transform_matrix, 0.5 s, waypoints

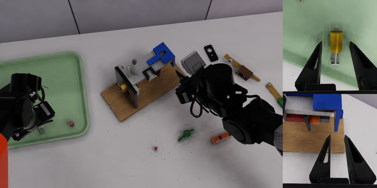R 422 -111 111, 80 35 -48, 46 -88 11, 19. L 359 299 24, 21 13 -97, 51 -86 -1, 39. Camera 71 47 912, 36 -5 -93, -14 -99 0
right matrix: 0.385 0.456 0.802 0.422 0.311 -0.882 0.353 -0.111 0.869 0.114 -0.482 0.111; gripper: 0.019
left matrix: 0.836 0.507 0.207 0.359 0.490 -0.862 0.130 0.299 0.245 -0.008 -0.970 0.024; gripper: 0.039

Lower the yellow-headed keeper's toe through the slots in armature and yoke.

right matrix: 0.394 0.459 0.796 0.422 0.318 -0.881 0.350 -0.111 0.863 0.115 -0.493 0.112; gripper: 0.020
left matrix: 0.837 0.506 0.206 0.360 0.489 -0.862 0.129 0.300 0.244 -0.007 -0.970 0.023; gripper: 0.000
